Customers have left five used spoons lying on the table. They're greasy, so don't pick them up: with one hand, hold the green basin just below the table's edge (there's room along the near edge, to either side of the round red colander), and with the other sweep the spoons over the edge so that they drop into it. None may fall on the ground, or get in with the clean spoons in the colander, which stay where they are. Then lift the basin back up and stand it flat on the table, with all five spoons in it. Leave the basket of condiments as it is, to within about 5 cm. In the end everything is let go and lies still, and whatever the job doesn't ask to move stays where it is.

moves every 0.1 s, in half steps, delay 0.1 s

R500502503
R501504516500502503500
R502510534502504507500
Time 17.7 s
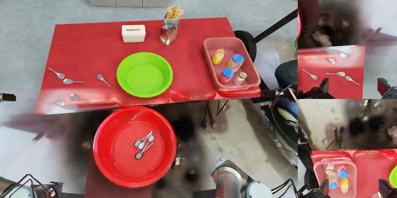C561 R636658348499586551400502495087 L357665340498589545400500496087

R503518560504508511500
R500528586505512516500
R495540609506516522500
R484552631507518528500
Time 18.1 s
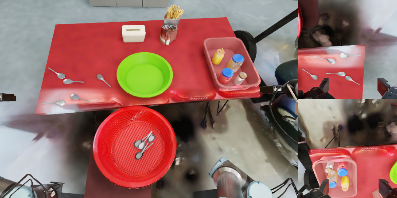C561 R636659354497585552400498498087 L357665340498589545400500496087

R469568650507520530500
R453582665506522535500
R430598675505524539500
R406614680505524544500
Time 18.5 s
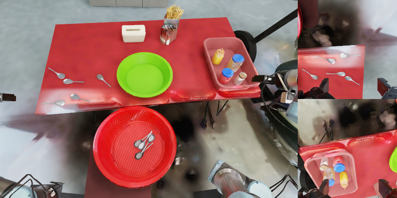C561 R634667371492583555401486506087 L357665340498589545400500496087

R382630679504524548500
R355644671501526551500
R382616626500520540500
R362624613499518542500
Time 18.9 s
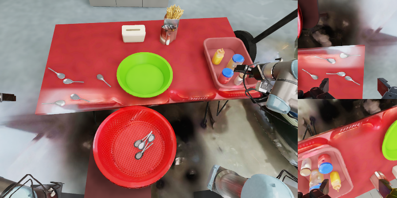C561 R619683395481579558408465517087 L357665340498589545400500496087

R343634602495518544500
R316652594493520550500
R347624570493516540500
R332634556491516541500
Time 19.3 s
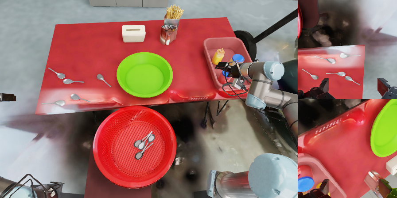C561 R604697405473576559415452523087 L357665340498589545400500496087

R320640539489514542500
R301654525486516545500
R339622514488512536500
R334626500487512538500
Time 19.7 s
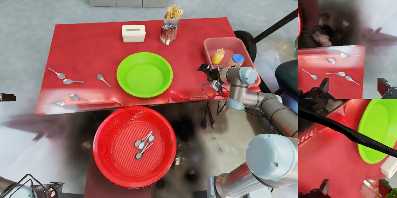C561 R583713411464573558427439531087 L357665340498589545400500496087

R335624486485510536500
R329628474484510538500
R331628462482510537500
R342618453482508534500
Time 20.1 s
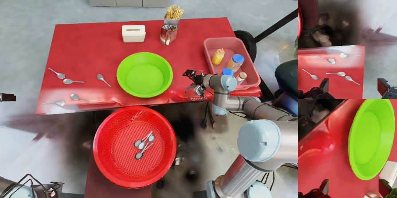C561 R563728411455570555438431538087 L357665340498589545400500496087

R363602452484508528500
R391584455486506522500
R421560465490504517500
R448540476494502511500
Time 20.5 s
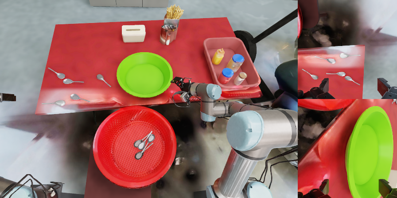C561 R546740405449568552448427544087 L357665340498589545400500496087

R471524485495502506500
R483512492
R492506497
R497504498
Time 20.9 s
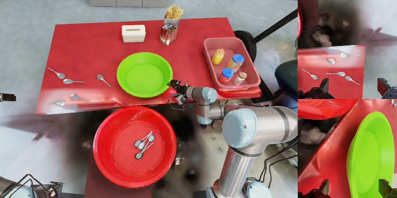C561 R541744403447567551451426546087 L357665340498589545400500496087

hold
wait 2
R494508505500500500494
R487516510500500500494
R481520516500500500488
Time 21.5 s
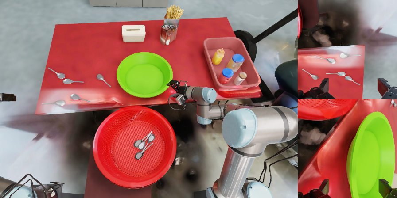C561 R541744403447567551452426547087 L357665340498589545400500496087

R476524522500500500488
R475526523500500500488
R475526523500500500488
R475526523500500500488
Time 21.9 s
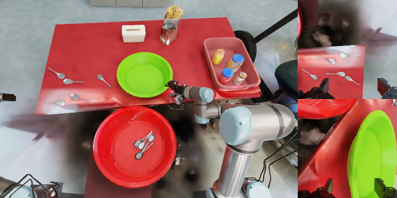C561 R539747405447567551452426547075 L357665340498589545400500496087

R475526523500500500489
R474526525500500500488
R474528525503500500488
R475528526503500500487
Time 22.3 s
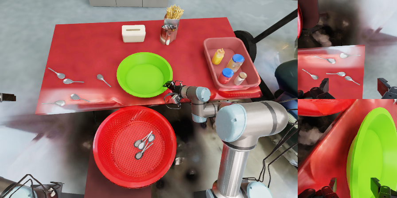C561 R536751408447568551452426547064 L357665340498589545400500496087

R476528525503500500488
R476528525500500500487
R476528525500500500488
R475528523500500500488
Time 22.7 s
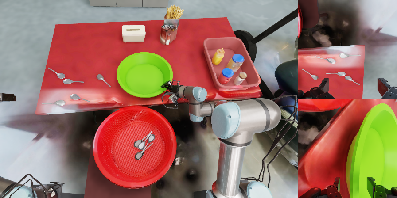C561 R533754410447567551451426547051 L357665340498589545400500496087

R475528523500500500489
R481522518500500500460
R486514515500500500460
R493508510500500500460
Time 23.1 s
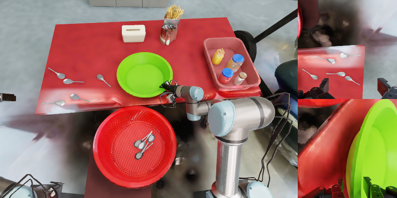C561 R530757413447567551451426547039 L357665340498589545400500496087

R495502506500500500461
R498500503500500500476
R499502502500500500482
R500502500500500500482
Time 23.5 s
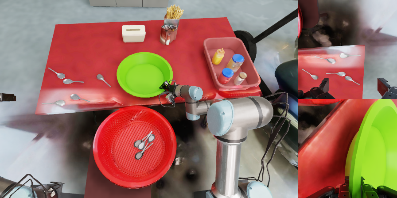C561 R529758414447567552451426546018 L357665340498589545400500496087

R500502500500500500482
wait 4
R500492500
R500482500
R500472500
R500462500
R500454500
R499450502
R499448502
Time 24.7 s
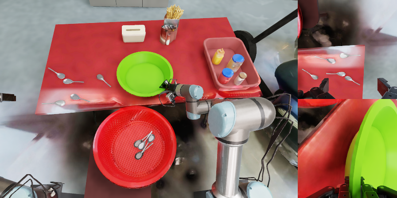C561 R529754414447568551451426547018 L357665340498589545400500496087

R499448502
R499448502
R499448502
R500448503
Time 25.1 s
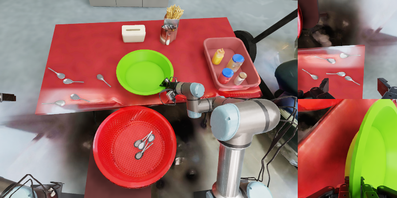C561 R529749414447568551451426547018 L357665340498589545400500496087

R500448503
R500448503
R500448503
R500446503
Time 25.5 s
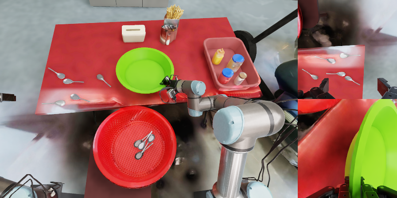C561 R529744414447568551451426547018 L357665340498589545400500496087

R500446503
R500456503
R500468503
R500478503
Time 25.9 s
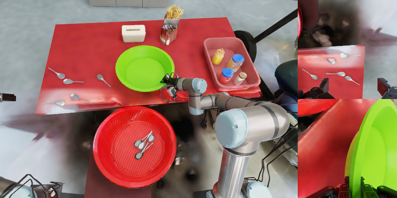C561 R529739414447568551451426547018 L357665340498589545400500496087

R500486503
R500488503
R500490503
R500490503
R500490503
R500492503
R500492503
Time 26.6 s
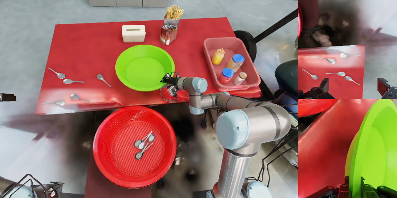C561 R529738414447568551451426547018 L357665340498589545400500496087

R500494503
R499496502
hold
hold
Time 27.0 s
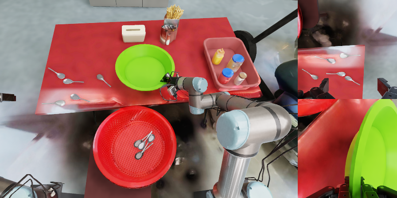C561 R529737414447567551451426547018 L357665340498589545400500496087

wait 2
R488500499
R458500493496500499490
R406502482493498500490
R345506463487498498490
R281510438485498496490
R223508406482500494490
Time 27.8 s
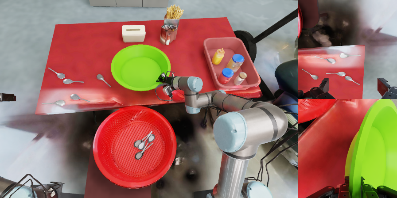C561 R520736412447569550451427548018 L357665340498589545400500496087

R270506416486500495490
R235502383486500495490
R306502406491500496490
R261498365489500494490
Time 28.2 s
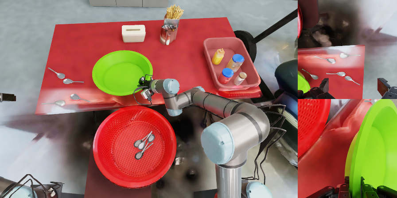C561 R490737402448573545449431552018 L357665340498589545400500496087

R318500390492500497490
R267496337491500496490
R322498368494500498490
R274490309492500497490
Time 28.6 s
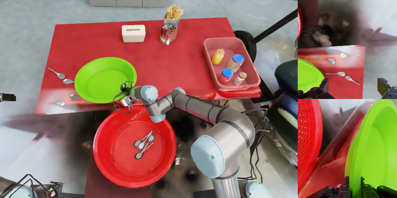C561 R464736387449575543448434554018 L357665340498589545400500496087

R327494347
R288486287
R339490331
R310484271
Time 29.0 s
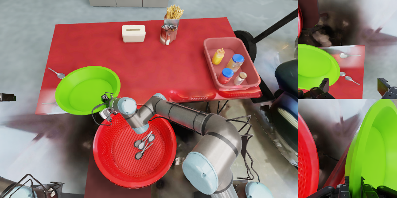C561 R440734367450576541448436556018 L357665340498589545400500496087

R356488319
R336482263
R379486316
R365480270502502501490
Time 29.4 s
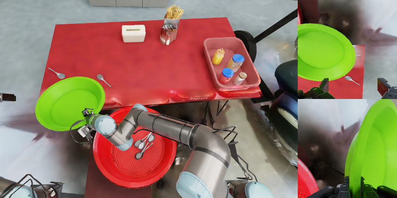C561 R420732343450577540448436556018 L357665340498589545400500496087

R403486324
R396482289
R402480275502502504490
R410478277
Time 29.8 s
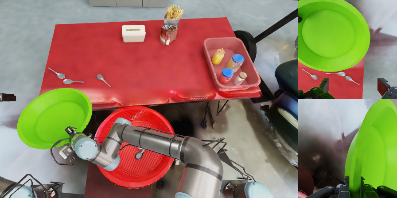C561 R407729319450576541448435556018 L357665340498589545400500496087

R428482313
R453490369
R474496422
R487502458
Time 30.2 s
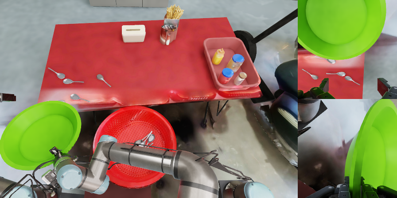C561 R397726296449575542450434556018 L357665340498589545400500496087

R494504481
R497506490
R500506497
R500506497
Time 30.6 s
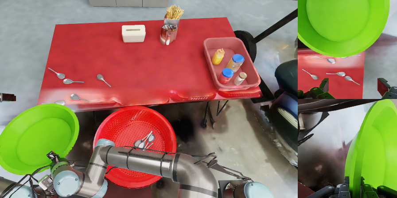C561 R396726292449575542450434556018 L357665340498589545400500496087

R500506500
R500506500
R500506500
R500506500
R502504501
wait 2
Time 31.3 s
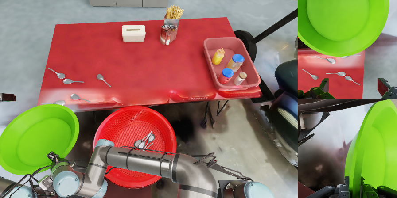C561 R396726292449575542450434556018 L357665340498589545400500496087

hold
R500512500 L502508507
R500524500 L506518515
R501534498 L510526520500500500495
R501542498 L513534525500500500495
R501546498 L514536528500500500493
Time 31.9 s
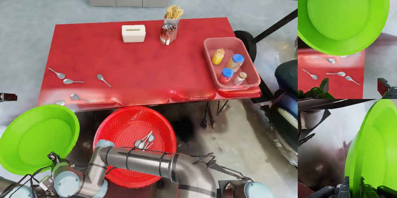C561 R396729292449575542450434556018 L358667341498589545400500496087

R500548497 L514538528
R500548497 L515538529500500500493
R500550497 L515540529500500500495
R500550497 L515540529500500500493
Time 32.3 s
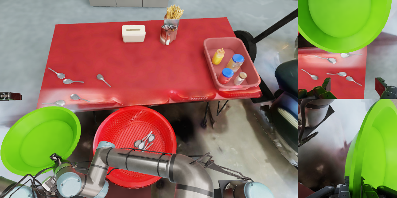C561 R396734292449575542450434556018 L359671344498589545400500496081

R500550497 L515540529500500500495
R500550497 L515538529500500500494
R501550496 L515538529500500500495
R501548496 L514538528500500500494
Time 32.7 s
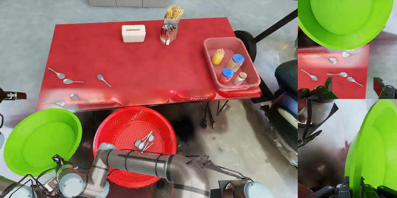C561 R396741291449575542450434556018 L361676348498589545400500496075

R501548496 L513540530500500500495
R500548497 L513540530500500500493
R501550498 L513540530500500500495
R501550498 L515540529500500500494
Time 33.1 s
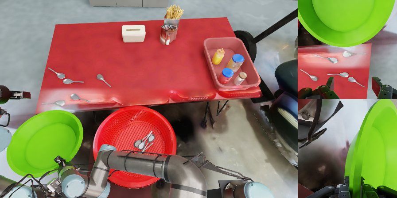C561 R396746291449575542450434556018 L363680351498589545400500496070

R501550498 L515538529500500500495
R500550497 L515538529500500500494
R500550497 L515538529499500502495
R500550497 L515538529499500502494
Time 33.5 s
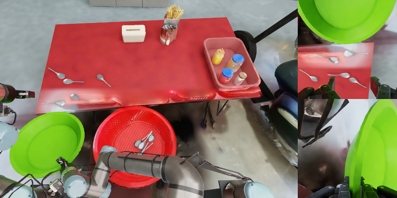C561 R396752291449575542450434556018 L364684355498589545400500496066

R500550497 L514540528500500500495
R500548497 L514540528500500500494
R500548497 L514540528500500500495
R501548498 L515540529500500500494
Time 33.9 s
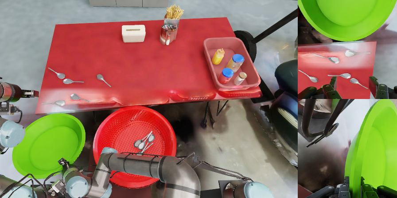C561 R396757291449575542450434556018 L366689358498589545400500496061

R501550498 L515538529500500500495
R501550498 L515538529500500500494
R501550498 L515538529500500500495
R500550500 L514538528500500500494
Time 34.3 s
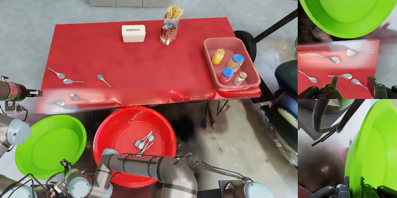C561 R396763291449575542450434556018 L368693362498589545400500496056

R500548500 L514540528500500500495
R499548504 L514540528500500500494
R497544510 L514540528500500500495
R497540520 L515540529500500500494
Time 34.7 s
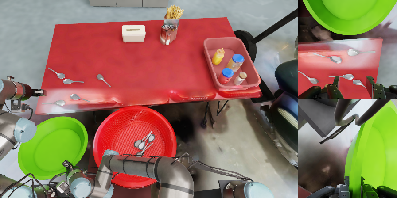C561 R396769291449575542449434556018 L370698365498589545400500496051

R497536528 L515538529500500500495
R495528536 L515538529500500500493
R494520541 L515538529500500500495
R493512545 L514538528500500500494
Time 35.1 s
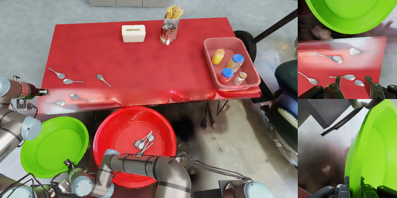C561 R396774293449575542449434556018 L371702369498589545400500496046

R494506548 L514540528500500500495
R495502549 L514540528499500502494
R494500551 L514540528499500502495
R494500551 L515540529500500500493
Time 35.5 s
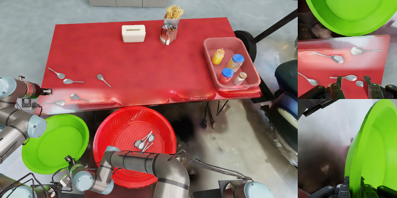C561 R396775299449575542450434556018 L373707372498589545400500496042

R494500548 L514538528500500500495
R495500539 L512530521
R495500536 L510528520500500500495
R496500535 L510526520
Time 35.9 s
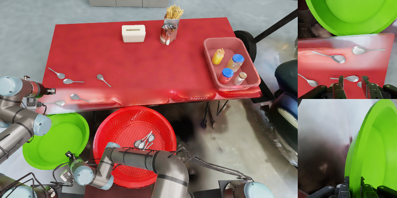C561 R395775304449575542450434556018 L374711375498589545400500496036

R496500532 L510524517
R497500530 L510524517500500500495
R497500530 L510524517
R497500528 L508522516
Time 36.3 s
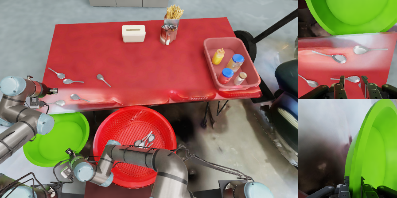C561 R395775308449575542450434556018 L376714378498589545400500496033

R498498526 L506522515
R498498523 L508520513
R499498522 L506518512
R497500520 L507516510
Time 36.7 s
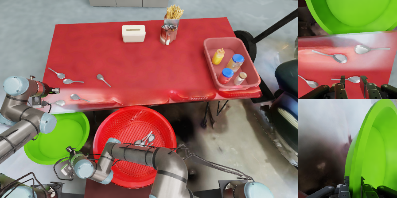C561 R394775311449575542450434556018 L376716379498589545400500496031

R498500519 L506514509
R497500518 L506514509
R498500516 L504512508
R498500513 L504510508
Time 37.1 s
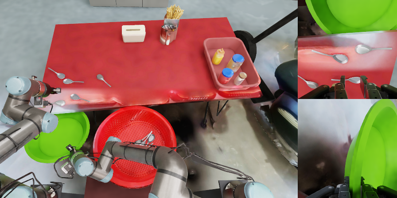C561 R394775313449575542450434556018 L377718381498589545400500496031

R499500512 L504508508500500500495
R499500512 L504508505500500500495
R499500512 L504506505500500500495
R499498512 L504506505
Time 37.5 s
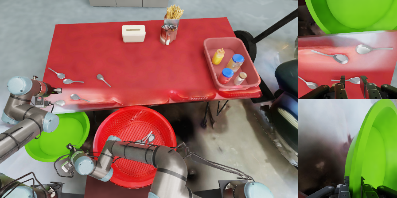C561 R394775314449575542450434556018 L377719381498589545400500496029

R500498510 L502506507
R498498509 L504506508
R498500509 L504506508
R498500509 L504506508
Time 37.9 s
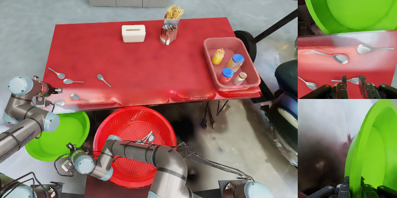C561 R394775315449575542450434556018 L378720382498589545400500496026

R498500509 L504506505
R499500512 L504506505
R499500512 L504506505
R500500510 L504504505
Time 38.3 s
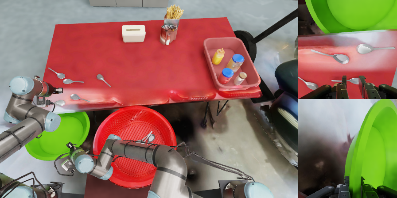C561 R394775316449575542450434556018 L378720383498589545400500496026

R500500507 L502504504
R499498504 L502502504
hold
hold
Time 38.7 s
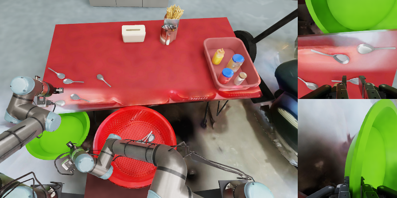C561 R394775317449575542450434556018 L378721383498589545400500496026

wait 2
L504506511496500499500
L515524534486502502500
L528554566472504501500
L539592597456508502500
L547628623443510502500
L548660632436510502500
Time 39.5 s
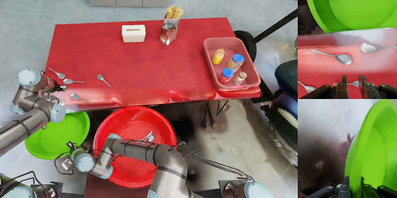C561 R394775317449575542450434556018 L381726390498593536400499498026

L543676628436508499500
L534672608440506497500
L524642581452504497500
L514600551467502497500
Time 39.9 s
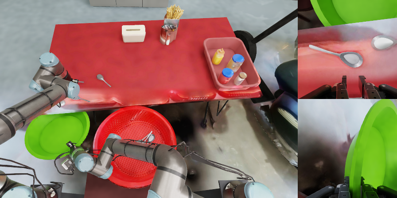C561 R394775317449575542450434556018 L387745405499599511400499502026

L507562528481502498500
L503534512488502499500
L499516504
L499508502
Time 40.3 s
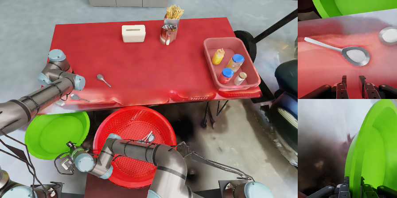C561 R394775317449575542450434556018 L388755410500600501400500503026

hold
hold
hold
hold
